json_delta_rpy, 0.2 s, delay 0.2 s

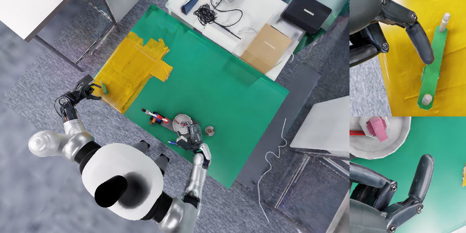R 361 -64 187, -14 84 -52, 95 27 17, 39, tips 81 127 65, 56 135 145, 33 96 74, 11 104 76, -12 113 68. L 244 492 90, 40 -65 -64, -66 -69 30, 68, tips 57 -115 108, 1 -156 154, -10 -96 73, -31 -98 75, -50 -97 68. Camera 291 -68 1117, 11 7 -99, 59 -80 1

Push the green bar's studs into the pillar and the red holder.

{"right": {"position": {"x": 24.4, "y": 28.6, "z": 17.8}, "rotation": {"roll": -2.9, "pitch": -7.3, "yaw": -5.2}, "grip": 0.43}, "left": {"grip": 0.74}}
